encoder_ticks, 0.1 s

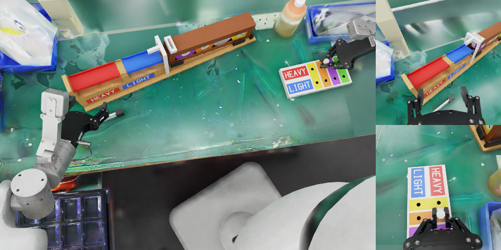R joints 39 89 -79 -75 51 -24 60, 315 -426 52, 25 66 -71, 94 -35 0, 13. L joints -74 75 90 -104 -75 17 -13, 505 208 196, 62 -57 -54, -68 -73 0, 70. Camera 192 124 948, 19 -12 -97, -53 -85 0
2495,3062,1152,1192,2630,1774,2729,13,1207,2897,3071,860,1197,2242,1895,70

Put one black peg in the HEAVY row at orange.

2492,3067,1148,1189,2630,1767,2723,0,1207,2897,3071,860,1197,2242,1895,71
